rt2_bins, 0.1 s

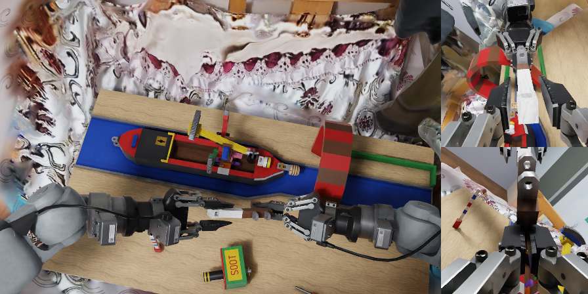R 401 -4 334, 18 98 -8, 80 -9 60, 7. L 374 53 378, 14 -93 -33, -80 9 -59, 28. Camera 106 59 1290, 40 1 -92, 3 -100 0

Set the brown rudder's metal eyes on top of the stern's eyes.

0 128 128 128 128 128 128 255 128 128 128 128 128 128 185
